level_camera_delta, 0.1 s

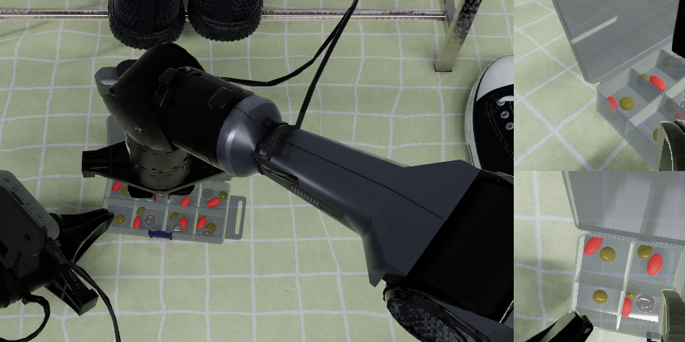R -83 665 289, -9 99 6, 99 9 6, 12. L -148 684 256, 64 45 62, 70 -1 -72, 0. Camera 714, 2 91 42, 100 -2 0

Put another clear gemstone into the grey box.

R488497505499514501488 L498506502498499501500
